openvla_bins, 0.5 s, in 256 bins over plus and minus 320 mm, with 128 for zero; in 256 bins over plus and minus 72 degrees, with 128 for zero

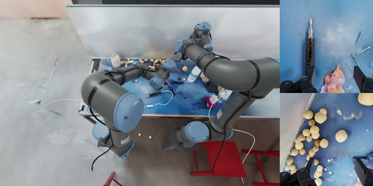R 323 -309 1031, -28 35 89, 46 87 -19, 67. L 117 -63 998, -20 35 91, -36 -89 26, 65. Camera 952, -1 -47 -88

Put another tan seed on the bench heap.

128 128 128 128 128 128 192 123 211 102 127 140 173 193
